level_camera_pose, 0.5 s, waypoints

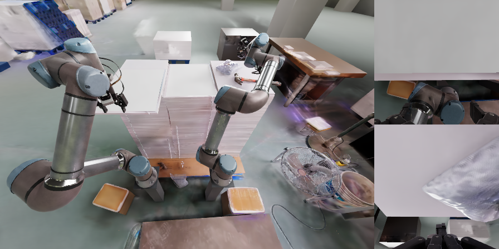R 470 454 1166, -1 64 77, -100 0 -1, 1. L -362 463 487, -1 100 0, 100 1 2, 88. Camera 567, 1 75 66, 100 -1 0
R617613542499564577400500499001 L409616372499600500600501502088

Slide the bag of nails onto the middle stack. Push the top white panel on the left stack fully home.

R622615546499564577400500498000
